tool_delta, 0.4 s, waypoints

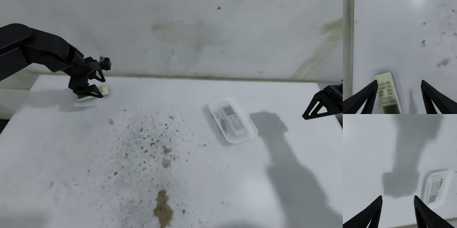R 418 388 225, -31 94 -14, -89 -34 -30, 48. L -246 418 351, 30 95 10, 7 8 -99, 65. Base. Camera 500, 1 86 50, 100 -1 0

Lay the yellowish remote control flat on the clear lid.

R500499500500500500501 L414469488502499467501 B500500500
